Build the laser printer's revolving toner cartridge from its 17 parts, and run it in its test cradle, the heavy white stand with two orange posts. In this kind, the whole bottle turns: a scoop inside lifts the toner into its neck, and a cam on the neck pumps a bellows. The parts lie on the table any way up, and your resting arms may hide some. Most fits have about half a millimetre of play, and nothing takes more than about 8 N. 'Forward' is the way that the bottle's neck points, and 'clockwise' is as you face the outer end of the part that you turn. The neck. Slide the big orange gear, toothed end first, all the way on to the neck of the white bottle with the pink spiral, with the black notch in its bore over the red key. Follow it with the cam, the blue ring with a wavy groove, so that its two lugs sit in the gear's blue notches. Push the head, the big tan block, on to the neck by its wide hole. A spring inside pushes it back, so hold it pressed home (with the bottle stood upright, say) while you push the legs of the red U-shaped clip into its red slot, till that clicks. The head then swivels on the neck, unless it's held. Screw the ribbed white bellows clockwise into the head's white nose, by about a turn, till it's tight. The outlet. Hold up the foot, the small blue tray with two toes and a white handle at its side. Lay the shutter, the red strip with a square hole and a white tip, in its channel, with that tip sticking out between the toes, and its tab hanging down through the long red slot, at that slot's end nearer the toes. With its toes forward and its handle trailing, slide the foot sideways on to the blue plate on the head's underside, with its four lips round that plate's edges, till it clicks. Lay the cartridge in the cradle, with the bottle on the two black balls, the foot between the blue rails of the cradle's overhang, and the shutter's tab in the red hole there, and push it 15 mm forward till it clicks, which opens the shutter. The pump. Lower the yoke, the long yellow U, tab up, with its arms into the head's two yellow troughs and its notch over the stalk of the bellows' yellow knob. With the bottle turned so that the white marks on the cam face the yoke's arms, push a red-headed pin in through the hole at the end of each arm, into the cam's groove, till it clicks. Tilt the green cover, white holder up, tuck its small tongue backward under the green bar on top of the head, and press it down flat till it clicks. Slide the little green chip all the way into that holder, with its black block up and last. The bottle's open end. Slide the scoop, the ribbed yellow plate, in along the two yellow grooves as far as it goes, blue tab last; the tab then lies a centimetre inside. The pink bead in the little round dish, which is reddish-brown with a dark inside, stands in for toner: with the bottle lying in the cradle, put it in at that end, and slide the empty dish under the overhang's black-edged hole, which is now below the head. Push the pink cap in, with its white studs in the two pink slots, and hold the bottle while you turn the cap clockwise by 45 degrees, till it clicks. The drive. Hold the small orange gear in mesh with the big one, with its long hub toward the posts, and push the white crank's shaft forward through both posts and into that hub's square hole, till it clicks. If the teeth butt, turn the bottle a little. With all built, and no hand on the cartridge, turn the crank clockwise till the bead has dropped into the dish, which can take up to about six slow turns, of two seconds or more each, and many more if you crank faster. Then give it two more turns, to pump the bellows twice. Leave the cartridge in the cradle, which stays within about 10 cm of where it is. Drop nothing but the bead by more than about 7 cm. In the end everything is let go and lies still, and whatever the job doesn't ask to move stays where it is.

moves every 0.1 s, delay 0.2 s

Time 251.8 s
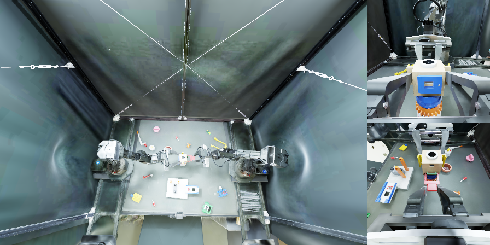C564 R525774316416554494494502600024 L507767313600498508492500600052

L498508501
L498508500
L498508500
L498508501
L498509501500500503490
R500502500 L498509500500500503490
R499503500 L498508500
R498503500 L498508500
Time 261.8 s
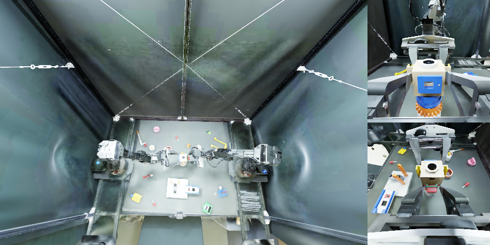C564 R515774315416554494495503600041 L507767313600498508492500600052

R502502500 L498508500
R502502500 L498508500
R501502500 L498508500
L498508500
R502502500 L498508500
R502502500 L498508500
R501502500 L498508500
R501502500 L498508500
L498508500
L498508500
R502502500 L498508500
L498508500
L498508500
R510496501 L498508500
R518490501 L498508500
R523486503 L498508500
R525486505 L498508500
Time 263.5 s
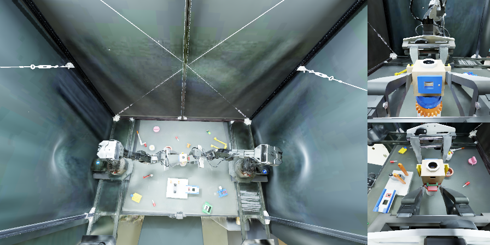C564 R517774314416555493494504600041 L507767313600498508492500600052

R517492504 L498508500
R509497502 L498508500
R503501501 L498508500
R502501502 L498508500
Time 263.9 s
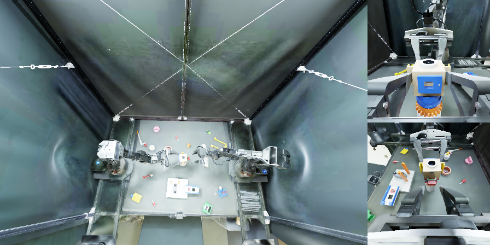C564 R523769315416554494494503600041 L507767313600498508492500600052

R502501502 L498508500
R501501502 L498508500
R501501502 L498508500
R501501502 L498508500
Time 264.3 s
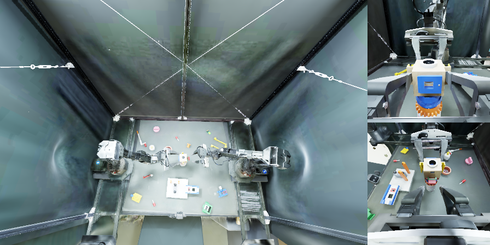C564 R523769315416554493494503600041 L507767313600498508492500600052

R501501502 L498508500
R501501502 L498508500
R501501502 L498508500
R501501502 L498508500
L498508500
L498508500
L498508500
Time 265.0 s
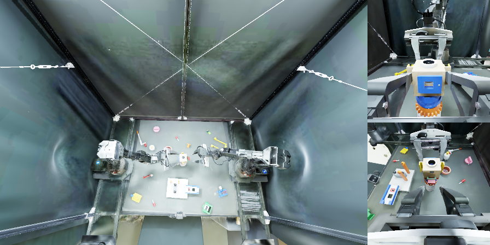C564 R524769315416554494494503600041 L507767313600498508492500600052

L499503500500500501490
L499497500500500500490
L499498500500500500514
L499499500500500500512
L499499500500500500509
hold
L499498500
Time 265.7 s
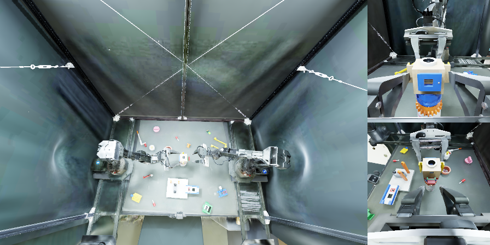C564 R524769316416554494494503600041 L507767313600499508492500600062

L499497500
L499497500
L499498500
L499497500
L499497500
L499497500
L499497500
L499497500
L499497500
L499497500
L499497500
L499497500
L499497500
L499497500
L499497500
L500496500
L500497500
L500497500
L500497500
L499498500
L500497500
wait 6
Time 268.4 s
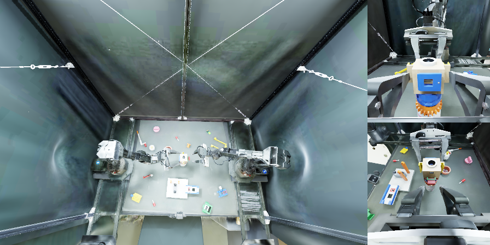C564 R524769316416554494494503600041 L507767313600499508492500600063

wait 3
R500501499 L486500499
R500500499500500502500 L473501499
R500501499 L464500498
R500501499499500502500 L462501498
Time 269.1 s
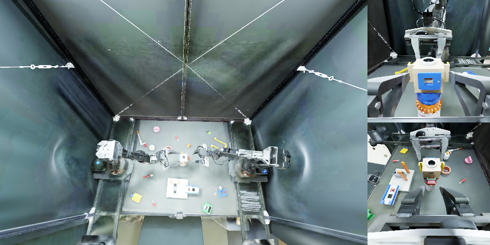C564 R524769316416554494494503600041 L504767312600499508492500600063

R500501499499500502500 L472510510495498504500
R500501500499500502500 L482520521489497509500
R500502499499500502500 L489527533486494513500
R501502500499501503500 L493527537486492514500
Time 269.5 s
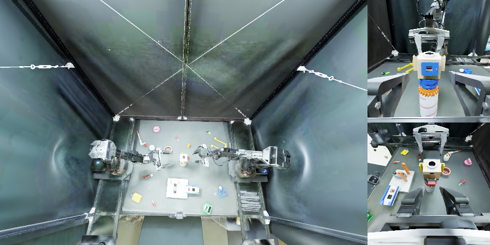C564 R523769315415552494494502600041 L494767313600501509491504600063

L496519524491494510500
R500501500 L498515525492493509500
R500501499499500502500 L498515529490492510500
L496516537488488512500
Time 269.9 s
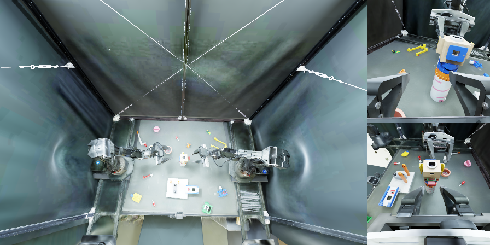C564 R523769315413549494494502600041 L491776324597517515482517597063

R500501499499500503500 L494515540488486512500
R500501500499500503505 L492513536488486511500
R500502500499501504505 L491511535488486511500
R500502500499501504500 L489509534488486510500
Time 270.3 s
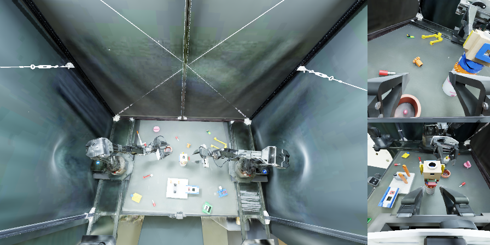C564 R523769315412546493494502600042 L488782335591534524466527590063

R500502500499501504500 L488507532489485510500
R500501499499500504500 L486505530489485510500
R500501499498500505500 L485504527488485509500
R500501499499500505505 L484503525488484509500
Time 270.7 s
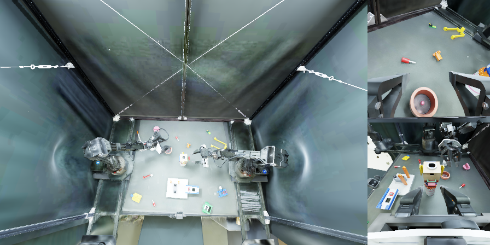C564 R523769315409542494494502600045 L483786346580550533447534577063

R500501501499501505505 L484502523488484509500
R500501501499501506500 L484500519487484508500
R499501500499500506500 L483499517487484507500
R500501500499500506500 L483498514487484507500
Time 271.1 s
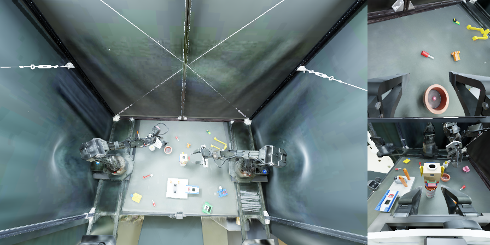C564 R522769315407536493494502600049 L476788353566565538429538560063

R500501500499500506500 L483497511487484506500
R500501499499500506505 L483497507487484506500
R500501500499501506505 L483496505486484506500
R500500500499501506500 L484495502486485506500
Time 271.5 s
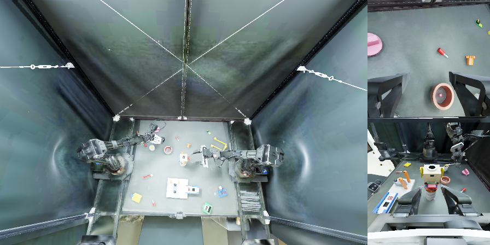C564 R522769315405529493493502600050 L469789357552576538416539538063

R500501499499500506500 L484495501486485506500
R500501499499500506500 L485495497486485506500
R500501499499500506500 L485495495486484507500
R500501499499500505505 L486495493486484507500
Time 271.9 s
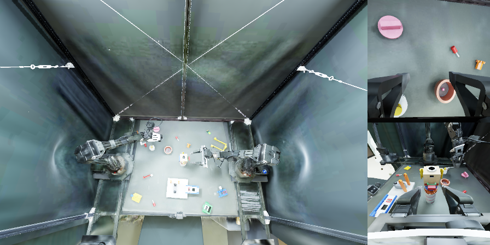C564 R521769315403522493494503600053 L462788356539586532408537514063

R501501499499500505505 L486495492487485507500
R501501499500500505500 L487495490487485507500
R501500500500500506500 L488495488487485507500
R501501499499500506500 L489498487487484508500
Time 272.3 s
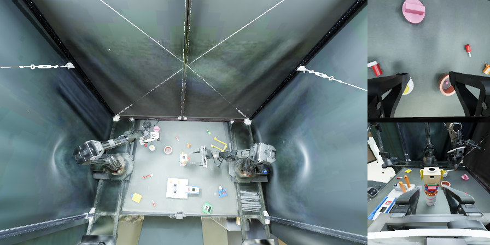C564 R521769315401515493493503600057 L456788352526594522405529490063

R501501499499500506500 L490499486488484508500
R501501500500500505500 L491503486490485509500
R501501499500500504500 L492506487491487509500
R501501499500500503500 L495507490493491508500
